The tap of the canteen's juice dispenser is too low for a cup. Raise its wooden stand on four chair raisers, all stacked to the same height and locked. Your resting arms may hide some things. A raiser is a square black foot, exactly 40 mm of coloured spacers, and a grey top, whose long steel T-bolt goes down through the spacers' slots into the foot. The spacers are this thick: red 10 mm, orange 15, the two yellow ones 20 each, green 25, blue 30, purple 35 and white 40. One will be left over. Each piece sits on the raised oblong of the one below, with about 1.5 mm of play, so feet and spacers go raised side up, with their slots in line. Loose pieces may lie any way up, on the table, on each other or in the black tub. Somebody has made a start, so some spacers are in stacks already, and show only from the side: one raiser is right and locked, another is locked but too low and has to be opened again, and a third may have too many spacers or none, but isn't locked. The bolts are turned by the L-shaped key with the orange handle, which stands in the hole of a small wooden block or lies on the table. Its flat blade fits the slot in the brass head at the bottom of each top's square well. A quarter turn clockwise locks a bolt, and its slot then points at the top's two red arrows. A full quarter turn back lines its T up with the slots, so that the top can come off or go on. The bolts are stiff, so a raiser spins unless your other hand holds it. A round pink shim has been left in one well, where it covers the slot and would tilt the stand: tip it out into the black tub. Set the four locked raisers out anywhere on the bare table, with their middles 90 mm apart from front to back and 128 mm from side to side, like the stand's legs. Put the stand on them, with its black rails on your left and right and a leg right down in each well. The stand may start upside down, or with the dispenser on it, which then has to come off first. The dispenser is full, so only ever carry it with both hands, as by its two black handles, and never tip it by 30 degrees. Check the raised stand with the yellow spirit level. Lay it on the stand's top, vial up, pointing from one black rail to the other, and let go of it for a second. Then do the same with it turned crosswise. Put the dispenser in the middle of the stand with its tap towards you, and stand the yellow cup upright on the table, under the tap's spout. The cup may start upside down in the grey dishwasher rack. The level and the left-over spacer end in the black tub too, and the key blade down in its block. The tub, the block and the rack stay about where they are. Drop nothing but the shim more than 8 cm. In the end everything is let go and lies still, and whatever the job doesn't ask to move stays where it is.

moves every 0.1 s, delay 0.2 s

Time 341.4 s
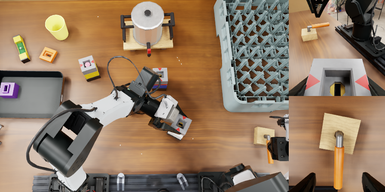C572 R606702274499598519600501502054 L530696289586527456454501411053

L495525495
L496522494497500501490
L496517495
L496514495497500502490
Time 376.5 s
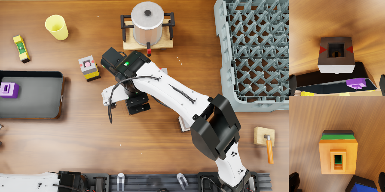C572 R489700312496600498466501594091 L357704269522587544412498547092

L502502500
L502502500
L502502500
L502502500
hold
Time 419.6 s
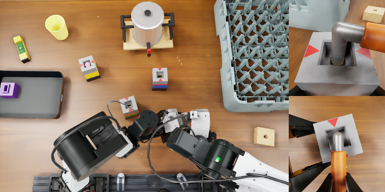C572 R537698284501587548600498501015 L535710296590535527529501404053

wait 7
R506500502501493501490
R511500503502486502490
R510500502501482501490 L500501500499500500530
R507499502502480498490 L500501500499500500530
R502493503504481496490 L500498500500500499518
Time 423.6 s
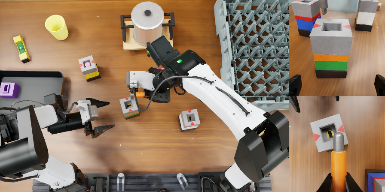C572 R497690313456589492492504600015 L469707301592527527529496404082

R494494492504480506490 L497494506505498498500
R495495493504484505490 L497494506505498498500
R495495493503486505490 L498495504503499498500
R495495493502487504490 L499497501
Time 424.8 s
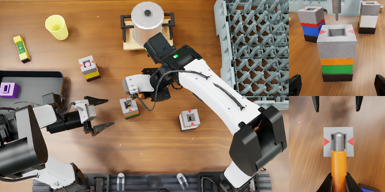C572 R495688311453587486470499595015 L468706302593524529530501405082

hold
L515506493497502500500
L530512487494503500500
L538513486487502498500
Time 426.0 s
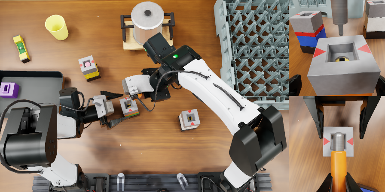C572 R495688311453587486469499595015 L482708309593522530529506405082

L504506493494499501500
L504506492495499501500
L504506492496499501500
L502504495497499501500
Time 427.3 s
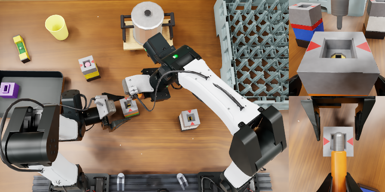C572 R495688311453587486470499595015 L482710307592525530531498405062

L500497502502501500490
L500497502502501500490
L500497502502500500490
L500497503
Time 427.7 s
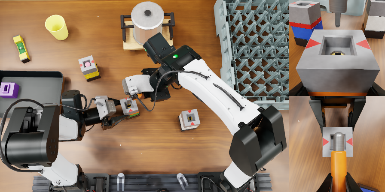C572 R495688311453587486470499595015 L482710307592525530531498405053

L500498502
L500498502
L500498502
L500498501
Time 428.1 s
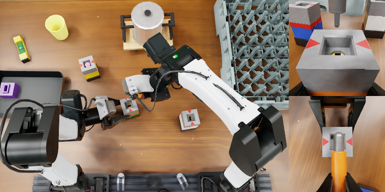C572 R495688311453587486470499595015 L482710307592525530531499405053

hold
hold
R501506498 L500500501
R502511497 L500501501
R502516496500499501490
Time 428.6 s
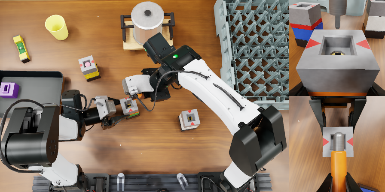C572 R495688311453587487470498595015 L482710307592525530531500405053

R503520495500499501490 L500502500
R503516496 L500503499
R502512497500499500490 L500502499
R501508498 L500503499
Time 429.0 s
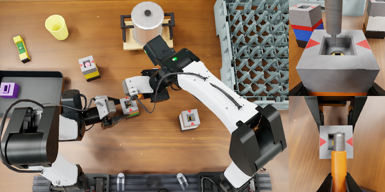C572 R495692311452587488470497595015 L482710307592525530531501405053

R502509497500499501490 L500503499
R503509496 L500503499
R503508495 L500502499
R503506495
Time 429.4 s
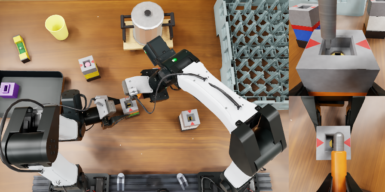C572 R494692312451587489470495595015 L482710307592525530531500405053

R503506495
R503504496
R501501498
hold
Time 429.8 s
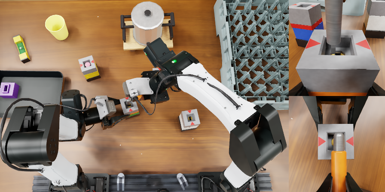C572 R495694311452587488470497595015 L482710307592525530531500405053

R500498500
hold
hold
R501498501
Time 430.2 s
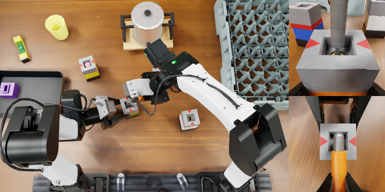C572 R495695311452587487469497595015 L482710307592525530531500405053

R501498501
R501498501
R500498501
R500498500
R501499501500501500490
R503500503
R502503502499501499490
R502506501
R502508501498501498490
R502511501497501497490
R502510501497501497490
R502510502497501497490
R501510502497501498490
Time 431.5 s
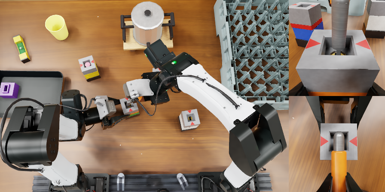C572 R495695311452587487469497595015 L482710307592525530531500405053

R501510502497501497490
R502510501497501497490
R502510502497501498490
R501508502
R501505502
R501505501
R501505502
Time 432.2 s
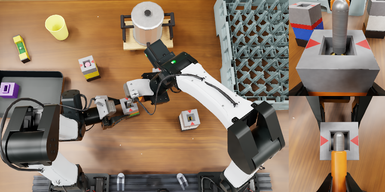C572 R495696311451586485469499595015 L482710307592525530531499405053

R501504501
R501504501
R502504501
R502504501
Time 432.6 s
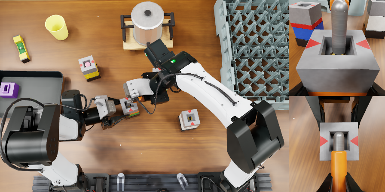C572 R495696311451586485469500595015 L482710307592525530531499405053

R502504501
R501503501
R502503501
R502503501
R502503500
R501503500
R502496500502500499490
R502489500504500501490
R502487501505501501490
R502484501505501502490
R502487501505501501490
R502489501504500501490
R502489501504500501490
R502489501504500501490
R502489501504500501490
R502489501504500501490
R502489501504500501490
R500490499503500502490
R499490498502500502490
R498492498
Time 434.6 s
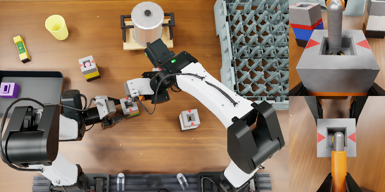C572 R496695312453588488470497595015 L482710307592525530531500405053

R497495498
R496497497498499503490
R496498497498499503490
R496498497498499503490
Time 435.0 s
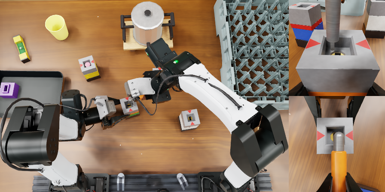C572 R496694312453588490470495595015 L482710307592525530531500405053

R497499498
R498499498
hold
hold
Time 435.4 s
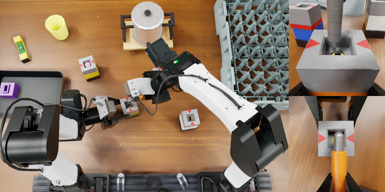C572 R496694311451587489470496595015 L482710307592525530531500405053

hold
hold
hold
R499501499
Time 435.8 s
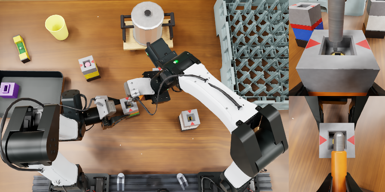C572 R495694311451586488469496595015 L482710307592525530531500405053

R498501498500499499490
R498501498
R498501498
R498501498
R498501498
R498501498
R498501498
R498501498
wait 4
R502502502
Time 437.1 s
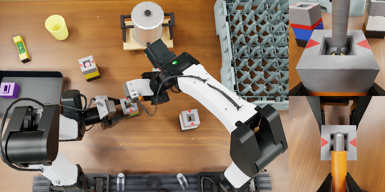C572 R495694310451587488469496595015 L482710307592525530531500405053

R503504503499501499490
R503507502
R503509502498501498490
R503512502497501498490
R503514502496501497490
R502514502497501497490
R502511502497501498490
R502507502
R502506502
R502506502
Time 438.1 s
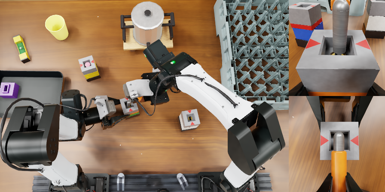C572 R495696310453587486469498595015 L482710307592525530531499405053

R502506503
R501506503
R501505503
R502505501
R502505501
R502505501
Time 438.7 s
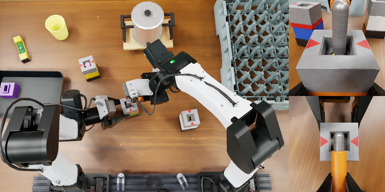C572 R495696311452587485469499595015 L482710307592525530531499405053

R502505501
R502504501
R502504501
R502504501
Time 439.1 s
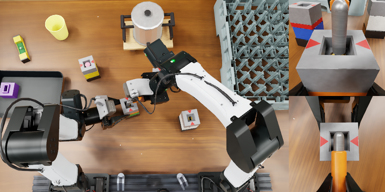C572 R495696311452586484469500595015 L482710307592525530531499405053

R502504501
R502503500
R502503500
R502503500
R502503500
R502503501
R502503500
R502503500
R502503500
R502497500502500500490
R502490501504500501490
R501487501505500501490
R501484501505500502490
R501487501505500501490
R501489501504500501490
R501489501504500501490
R501489501504500501490
R501489501504500501490
R501489501504500501490
R501489501504500501490
R501490500503500502490
R498490498502500503490
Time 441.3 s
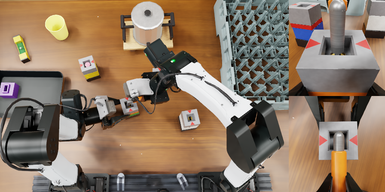C572 R496696312454588487470498595015 L482710307592525530531500405053

R498491498501499503490
R497494497500499503490
R496497497
R497498497
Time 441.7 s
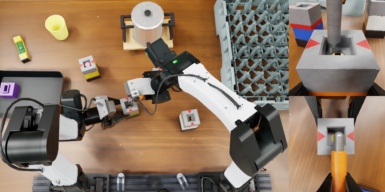C572 R496694312453588489470496595015 L482710307592525530531500405053

R497498497
R497498497
R498499498
R498499499
hold
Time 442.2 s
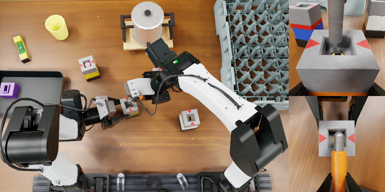C572 R496694311452587488470496595015 L482710307592525530531500405053

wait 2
R499500499
R498500498
R498500498
R498500498
R499500498
hold
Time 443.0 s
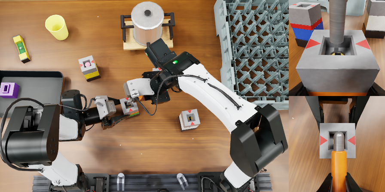C572 R495694311451587488469496595015 L482710307592525530531500405053

hold
hold
hold
hold
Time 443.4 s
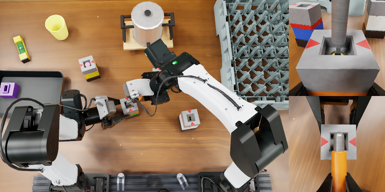C572 R495694310451586488469496595015 L482710307592525530531500405053

R501503502
R502504504499501499490
R503507503
R503509502498500498490
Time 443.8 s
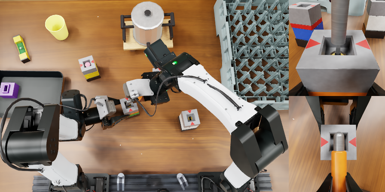C572 R495694310451586488469496595015 L482710307592525530531500405053

R503512502497500497490
R503514502496500497490
R502514502496500497490
R502514502496500497490
R502513503497500497490
R502512503497500497490
R502512502497500498490
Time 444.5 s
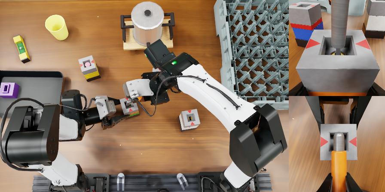C572 R495695310452587487469497595015 L482710307592525530531500405053

R502508503
R502505503
R501505503
R501504502
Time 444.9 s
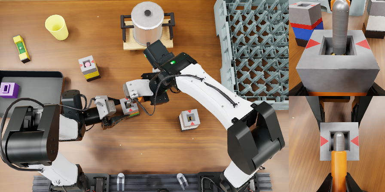C572 R495696310452587486469499595015 L482710307592525530531499405053

R502504501
R502504501
R502504501
R502504501
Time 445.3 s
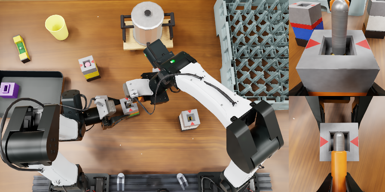C572 R495696311452586485469500595015 L482710307592525530531499405053

R502504501
R502504501
R502503501
R502503501
R502503501
R502503501
R501503501
R501503500
R501503500
R502503501
R502503501
R502503501
R501496501502501499490
R501489501504501501490
R502486501505501501490
R502484501505501502490
R502486501504501501490
R502489501504501501490
R501488501504501501490
R502488501504501501490
R502488501504501501490
R502488501504501501490
R502488501504501501490
R502488501504501501490
R501489500503501501490
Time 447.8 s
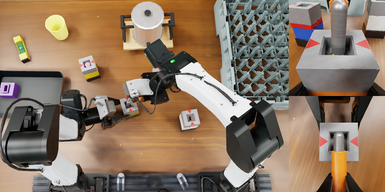C572 R495696311452586485469499595015 L482710307592525530531499405053

R499490498
R498490498
R497493497
R497496497
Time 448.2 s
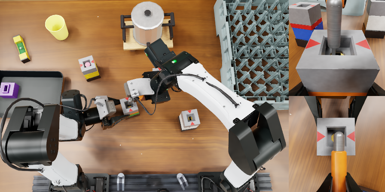C572 R496695312453588489470496595015 L482710307592525530531500405053

R497498497
R497499497
R497499497
R498499498
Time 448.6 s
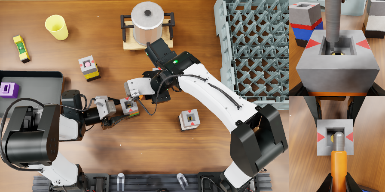C572 R496694312452587489470496595015 L482710307592525530531500405053

R498499499
hold
hold
hold
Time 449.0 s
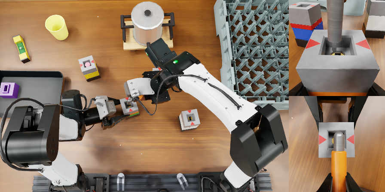C572 R495694311451587488470496595015 L482710307592525530531500405053

R501503499
R501506498499499499490
R501508498
R500509499498499498490
R500511499498499498490
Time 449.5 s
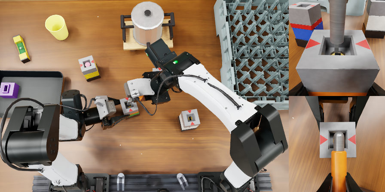C572 R496694311451587488470497595015 L482710307592525530531500405053

R500513500497499497490
R500514500497499497490
R500514500497499497490
R500512500498499498490
R500510500
R500510500498499498490
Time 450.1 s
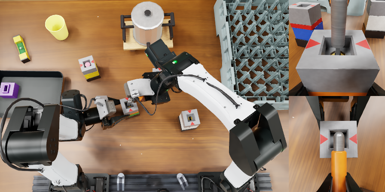C572 R496695311452587487470498595015 L482710307592525530531499405053

R500510500
R500509500
R500505501
R500502501
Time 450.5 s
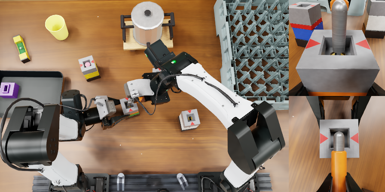C572 R496697311453587485470500595015 L482710307592525530531499405053

R500502501
hold
hold
R499498501
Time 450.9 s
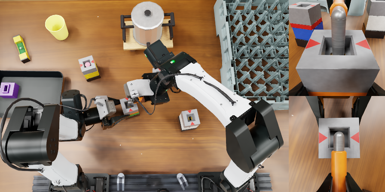C572 R496698311453587485470500595015 L482710307592525530531499405053

R499498501
R499498501
R499498501
R499498501
hold
R501499491500507500490
R503500482500514499490
R505501475499524499490
R504501473497530499490
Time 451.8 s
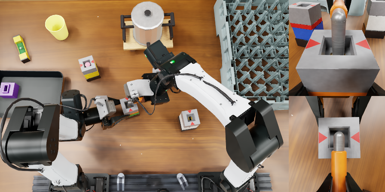C572 R496698310452587488473498596015 L482710307592525530531499405053

R502501472494535499490
R500502473492537500490
R497502475492538501490
R494502476492539503490
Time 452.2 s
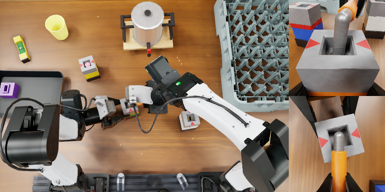C572 R496698306453588509508494599015 L482710307592525530531499405053

R491502478492539504490
R489501479493539505490
R486501481494539506490
R484501483495539507490
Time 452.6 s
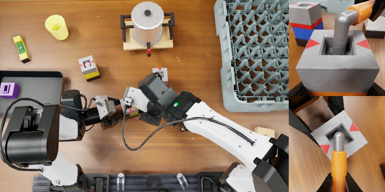C572 R495698303460588523540494592015 L482710307592525530531499405053

R482501485495539507490
R479500487496539508490
R477499490496540508490
R475499492497540509490
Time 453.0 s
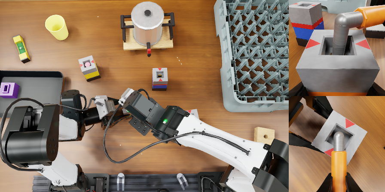C572 R492698299471588538571493570015 L482710307592525530532499405053

R475499494498540510490
R475500495499541511490
R478500497499538511490
R481500499500535511490
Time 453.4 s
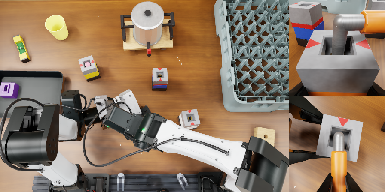C572 R488698297490588546593492535015 L482710307592525530532499405053

R489500499501529510490
R495500499501524508490
R497500499501517507490
R497500500501513506490
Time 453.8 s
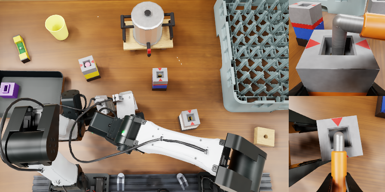C572 R486698296498588547599495514015 L482710307592525530531499405053

R496500501501510506490
R497501501501509506490
R497501501501508506490 L499500502
R497501501501508506490 L499500501
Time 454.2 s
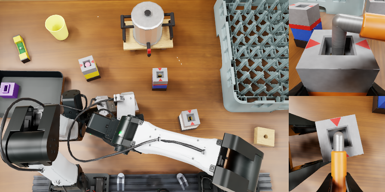C572 R486698296499588547599495510015 L483710307592525529530500405053

R497501501501508505490 L499500502
R498501501501507504490 L499501501
R498501501501505503490
R498501501501504503490
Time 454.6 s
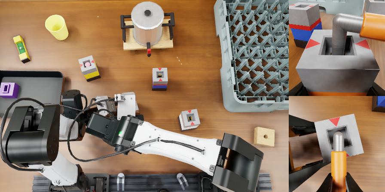C572 R486698295499588548600498506015 L483710307592525529530500405053

R499501501500502502490
hold
hold
hold
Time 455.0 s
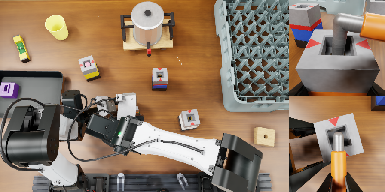C572 R485698296499588548600499503015 L483710307592525530531500405053

R506500502498493500490
R513498504497485499490
R513497503496481498490
R510496502495479496490 L501500498
